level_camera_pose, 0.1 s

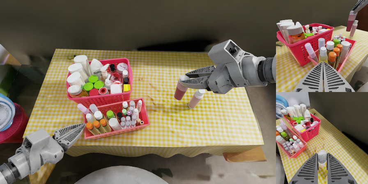R 170 493 322, -49 77 41, 60 -4 80, 30. L -227 621 187, 53 53 66, 78 0 -62, 0. Base. Camera 716, -1 88 48, 100 1 0
R542623331451577541560496580030 L443655297553553566578500438000 B500500500

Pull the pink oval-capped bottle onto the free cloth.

R543633331451577541560496580025
